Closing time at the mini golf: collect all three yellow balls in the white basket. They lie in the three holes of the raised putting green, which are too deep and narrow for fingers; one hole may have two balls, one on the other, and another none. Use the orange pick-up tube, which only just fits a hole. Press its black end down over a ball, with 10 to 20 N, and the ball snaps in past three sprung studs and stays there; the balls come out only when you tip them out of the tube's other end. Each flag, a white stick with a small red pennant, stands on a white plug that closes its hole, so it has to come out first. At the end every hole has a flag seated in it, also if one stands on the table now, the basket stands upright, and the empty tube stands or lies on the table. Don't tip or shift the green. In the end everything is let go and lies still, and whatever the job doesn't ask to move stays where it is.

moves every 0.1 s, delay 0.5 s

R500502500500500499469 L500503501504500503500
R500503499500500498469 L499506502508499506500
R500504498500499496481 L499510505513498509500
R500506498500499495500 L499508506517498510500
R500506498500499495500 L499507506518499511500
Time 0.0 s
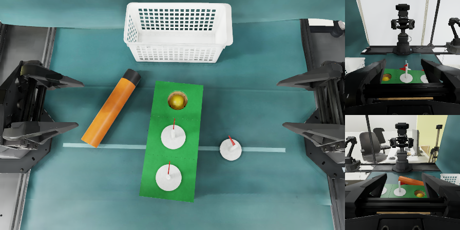C573 R546595285400494502502500600067 L459596287600496499499498400067

R499505497500499495500 L500505506518500511500
R499506496500499495500 L500505506518500511500
R499507496499498494500 L500505507519501511500
R499508494499498494500 L500507507518502512500
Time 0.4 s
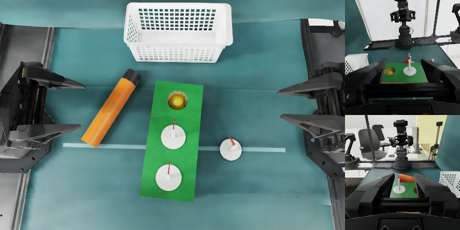C573 R546597285400499502502499600037 L458602288600508500499512401067

R498509494500498494500 L500507507518503513500
R498510495500498493500 L501507507516503513500
R498513495500498493500 L501508506515504513500
R498514495500498493500 L501508506515505513500
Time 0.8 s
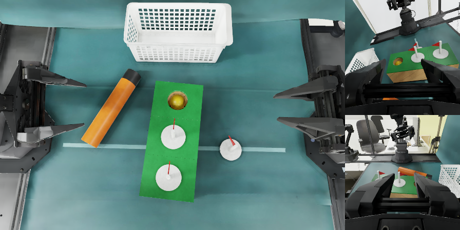C573 R546602285400506502502499600037 L457606289597522503495534406067

R498515494500498493500 L501507506514505513500
R499518495500498492500 L501508506514505513500
R499520494500498492500 L501507505514506513500
R499522495500498492500 L500508506514508514500
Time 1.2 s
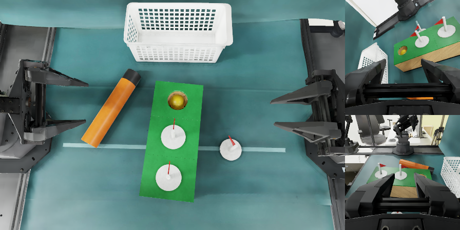C573 R546607284401515501501500600037 L457611292592538506483554417067

R499523494500498492500 L500508506514508513500
R500523494500498491500 L501508507512508513500
R500523495500498491500 L501508505512509514500
R500524495501498492500 L501508506511510514500
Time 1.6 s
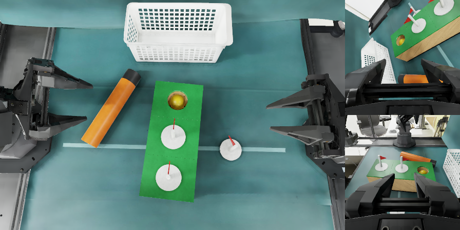C573 R546612283403523499499500600037 L456616294585552508467564430067

R500524495501498492500 L501508506511510514500
R499524494500498492500 L501508506510510513500
R499523494500498493500 L501508505510511513500
R500523494500498493500 L500508506509512514500
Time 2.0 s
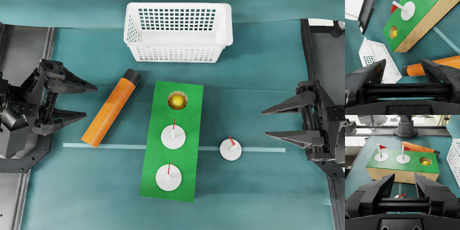C573 R546619282405533498498500600037 L455621296575566509448567448067

R500523495500498493500 L500508506508513514500
R500523495500498493500 L501508506507513514500
R499522495500498493500 L501508506507513513500
R500522495500498493500 L501508505506513513500
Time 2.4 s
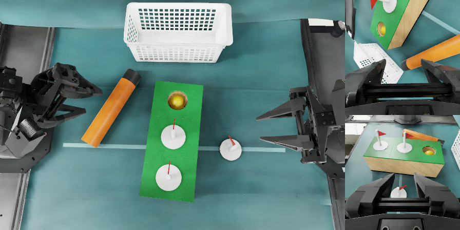C573 R546628281409542497496499600037 L455626297563577510429562466067

R500523495500498494500 L501508506505514513500
R500523495500498494500 L501509505504515514500
R500522495500498494500 L500509506504515514500
R500523495500499494500 L500509505503515513500
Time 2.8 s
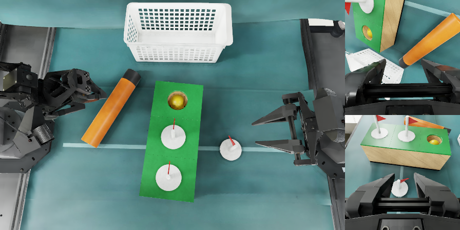C573 R546636280413549496495499600037 L454631299549587509414550487067

R500522495500499494500 L500509505502515513500
R501522495500499494500 L501508506501516513500
R501521495500499494500 L500508506501516513500
R501519495500498495500 L500508506500516513500
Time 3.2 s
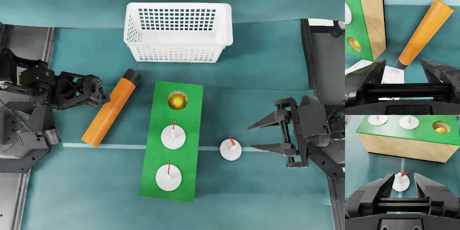C573 R546644280418556495493499600037 L453636301533594508406533508067

R501518496501498495500 L500508505499516513500
R501514497501498496500 L500513505498513510500
R500510497 L501515504498509507500
R500506496 L501514503498507505500
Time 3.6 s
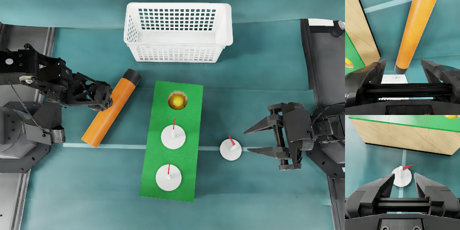C573 R546652279422563495493500600037 L453641303517598505405515528067

R500503497500499499500 L502507502499504502500
R501503497 L503505501
R500502497 L503505500
R500501497 L501506500
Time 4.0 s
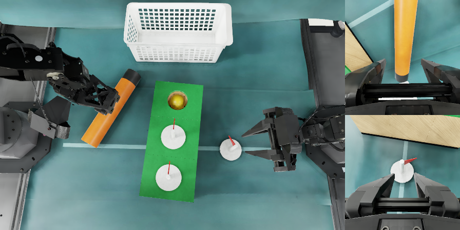C573 R546658278426567494492499600037 L452647304503600502410501544067

R499500497 L499507499
R499500497 L497507499
R500501498 L497508499
R500501498500499500500 L497506499
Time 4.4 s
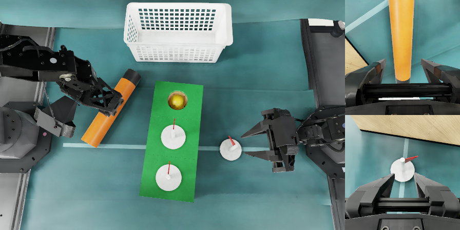C573 R546659278427568494492499600037 L453650305501600502412500547067

R501500498 L497503499
R500499498 L497501499
L497500499
R500498498 L497499499
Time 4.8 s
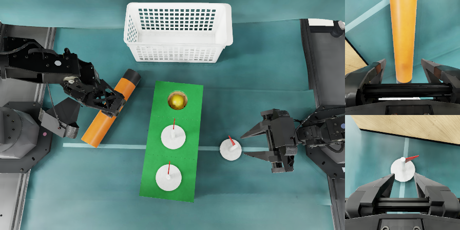C573 R546659278427568494492499600037 L453653305501600502412500548067

R500498498 L497499499
R500499498 L497499499
L498498499
L499498499
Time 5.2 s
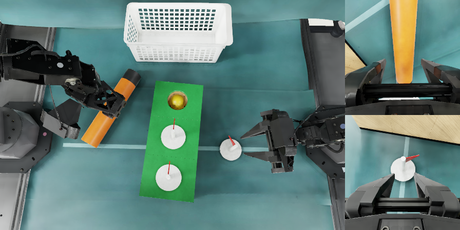C573 R546660278428569494491499600037 L453655305501600502412500548067

hold
hold
hold
hold
hold
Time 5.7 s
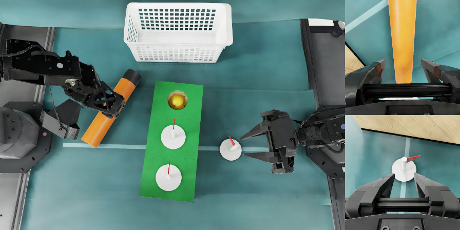C573 R546660277427569494491500600037 L453655305501600502412500548067

R496506500 L499510499
R492513499 L499521498
R489515499 L499527499
R487512499 L499526498
R488507499 L499519498
R489506499 L499517498
R490504499 L500515498
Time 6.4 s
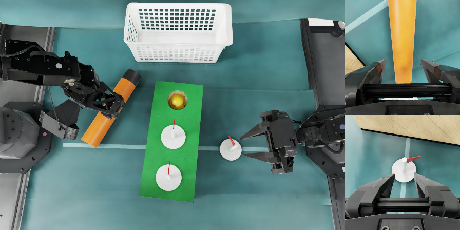C573 R546662277428569494491499600037 L452657305502600501412501548067

R490503499 L499514499
R492502499 L499510499
R493501499 L499510499
R493501499 L500510499
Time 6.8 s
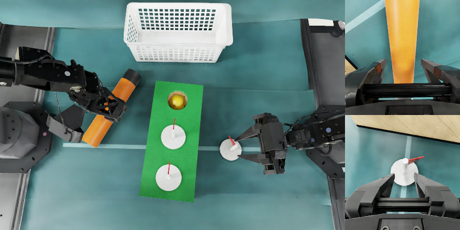C573 R543666277428569494490499600037 L452664304502600501412501548067

R493501499 L500511499
R492501499 L499511498
R494500499 L499508498
R496499500499500500464 L499505499500500501460
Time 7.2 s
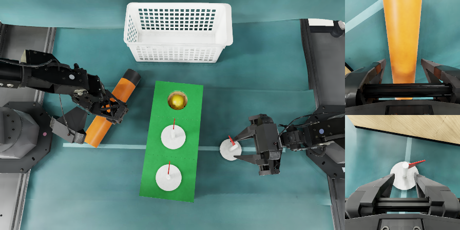C573 R541667277428569494490499600037 L452667304502600501412501548067

R497499500499500500464 L499503499500500501460
R497499500500500500478 L499502499500500501460
R497499501500501501494 L499502499500500501460
R497499501499501501494 L499502499500500501460
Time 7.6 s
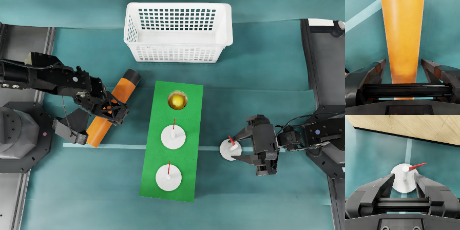C573 R539668276428569494490499600037 L453670304502600501412501548067

R498499501500501500494 L500502499500500501460
R498499501 L500502499
hold
hold
